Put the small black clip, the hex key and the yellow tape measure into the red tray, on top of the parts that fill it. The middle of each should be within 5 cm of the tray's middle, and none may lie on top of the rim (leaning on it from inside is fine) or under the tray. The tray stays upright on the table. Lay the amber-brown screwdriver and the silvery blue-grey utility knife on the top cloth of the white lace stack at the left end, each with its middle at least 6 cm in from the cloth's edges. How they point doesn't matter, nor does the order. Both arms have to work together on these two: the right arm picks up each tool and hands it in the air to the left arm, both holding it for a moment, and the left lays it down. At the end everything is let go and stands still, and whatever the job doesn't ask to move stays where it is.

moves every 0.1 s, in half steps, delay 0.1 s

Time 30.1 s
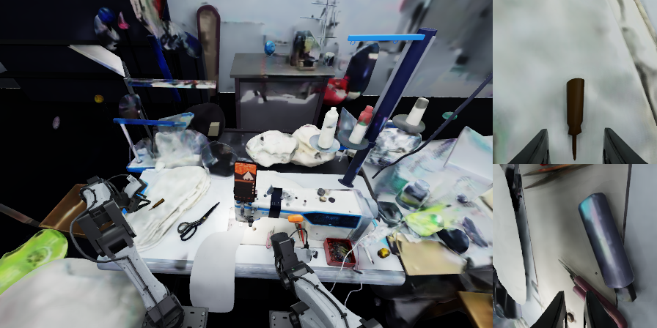C546 R533706343509565575494576435015 L388697390549571551572499431037

hold
hold
hold
hold
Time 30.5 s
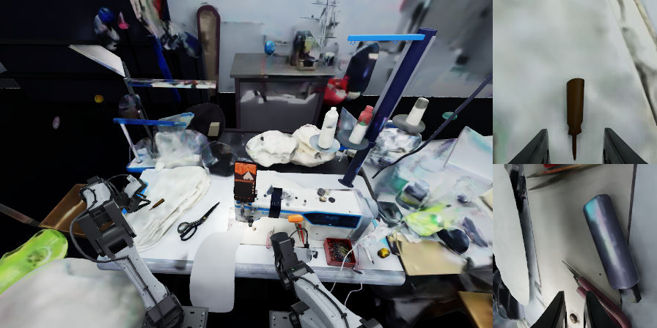C546 R534705343510565576494576435015 L388697390549571551572499431037

hold
R509508491490500483529
R519512486482502464529
R522514480472498441515
R527516475464496423500
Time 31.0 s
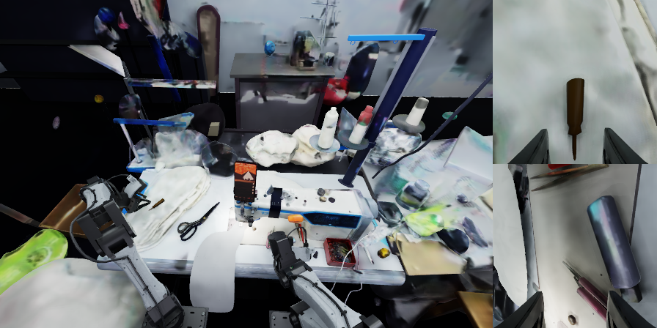C546 R533705343513565575497576435043 L388697390549571551572499431037

R525516471457494414500
R525514469454494408500
R523506471456492408500
R525504469456492406500
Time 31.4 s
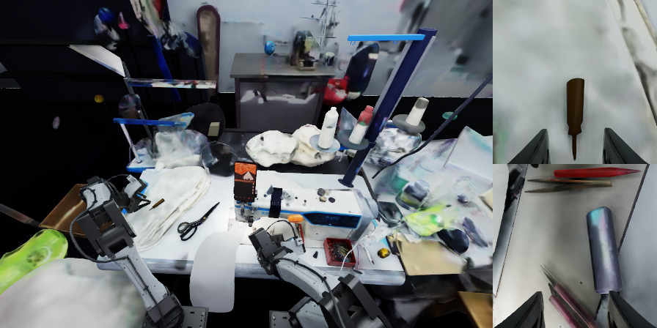C546 R531706342536569563529556422043 L388697390549571551572499431037

R525504469459492414500
R521504472461492420500
R520504476469494437500
R516504480475496450500
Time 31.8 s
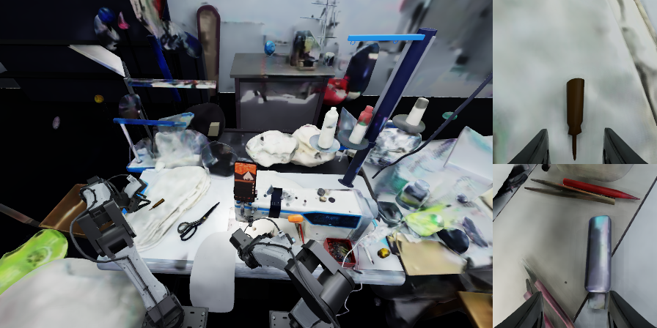C546 R528708342556562554550526418043 L388697390549571551572499431037

R516502484483500470500
R517502488490500481500
R521502486493500487500
R520502484493500487500
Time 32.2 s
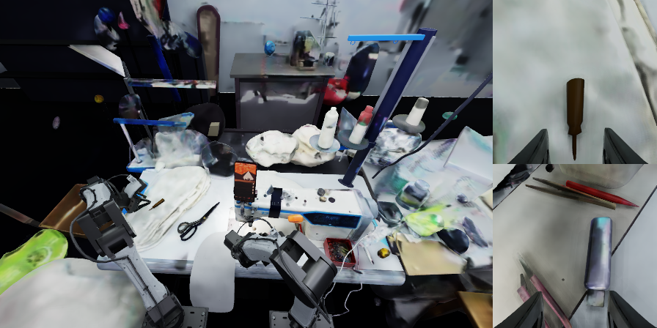C546 R527708342561559552554517418043 L388697390549571551572499431037

R520502484493500487500
R520502484493500487500
R520504484491500487500
R520504484491500487500
R521504486493502489500
R517504488493500491500
